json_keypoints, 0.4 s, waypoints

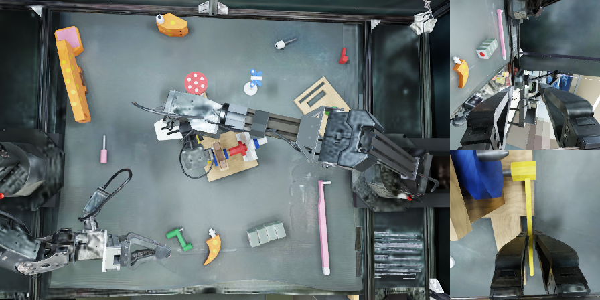R 101 41 25, -14 -15 -98, -28 95 -10, 4. L -148 89 227, 0 -96 -28, 5 -28 96, 36. Camera 10 10 846, 5 -6 -100, 1 -100 6
{"right": {"points": [118.2, 58.9, 142.5, 104.4, 29.3, 26.4, 97.5, 52.5, 23.9]}, "left": {"points": [-147.8, 204.5, 261.2, -146.8, 81.5, 254.0, -149.8, 97.2, 200.6]}}

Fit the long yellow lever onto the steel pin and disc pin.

{"right": {"points": [114.1, 68.8, 145.1, 99.9, 42.6, 28.4, 94.4, 61.7, 26.5]}, "left": {"points": [-147.8, 204.5, 261.2, -146.7, 81.4, 254.3, -149.9, 97.3, 200.2]}}
